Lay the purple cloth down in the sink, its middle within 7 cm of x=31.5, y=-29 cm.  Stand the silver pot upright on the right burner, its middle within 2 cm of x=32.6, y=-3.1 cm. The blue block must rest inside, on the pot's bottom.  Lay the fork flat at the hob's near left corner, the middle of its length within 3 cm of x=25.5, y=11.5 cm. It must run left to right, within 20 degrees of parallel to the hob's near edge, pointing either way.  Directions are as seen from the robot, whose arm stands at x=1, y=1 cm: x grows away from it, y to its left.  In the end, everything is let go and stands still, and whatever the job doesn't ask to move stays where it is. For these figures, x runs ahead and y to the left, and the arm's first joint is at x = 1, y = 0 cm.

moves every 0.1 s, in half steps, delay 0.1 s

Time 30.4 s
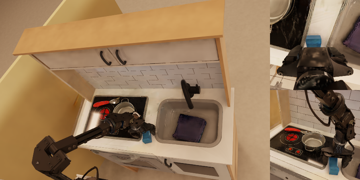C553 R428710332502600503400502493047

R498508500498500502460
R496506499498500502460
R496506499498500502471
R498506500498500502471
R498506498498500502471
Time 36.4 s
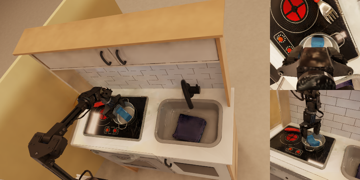C553 R398700359499600501437500422051

R447492533502462500500
R443498533502462500500
R443502533500462500500
R443504533498462500500
R443504533500462500500
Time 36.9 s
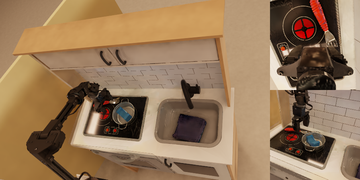C553 R385700368499600502465502406051

R444504531500462500500
R450502528498466500500
R464500520498476500500
R473506516500482500500
R477510514500484500500
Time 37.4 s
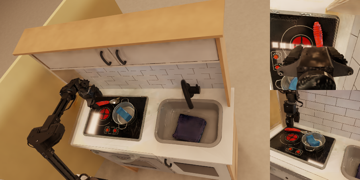C553 R377701373499600501487501401051

R479508515500486500500
R486504510500490500500
R491506506
R495508505
R497512504
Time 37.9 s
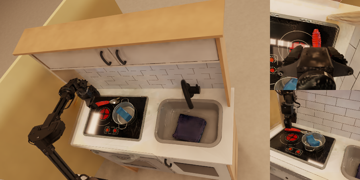C553 R374704374498600500493500400051

R497512506
R495512505
R495510505
R498504502
hold
